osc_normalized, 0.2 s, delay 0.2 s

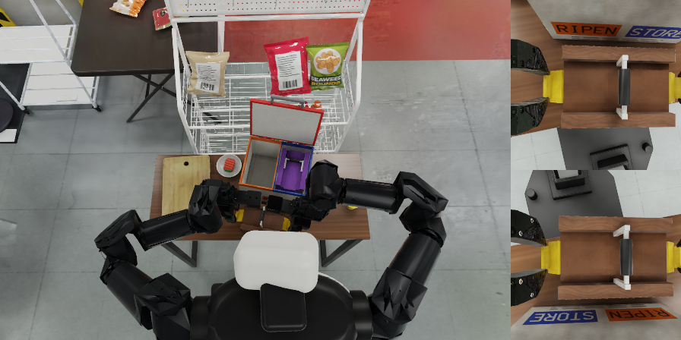R 305 -79 90, 3 17 -99, 98 -22 -1, 32. L 350 117 94, -5 -17 -98, -98 22 1, 32. Camera 9 43 1347, 38 0 -93, -3 -100 -1

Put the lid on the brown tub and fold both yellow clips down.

[-0.004, 0.004, -0.015, 0.000, 0.000, 0.000, 1.00, 0.001, 0.000, -0.013, 0.000, 0.000, 0.000, 0.99]
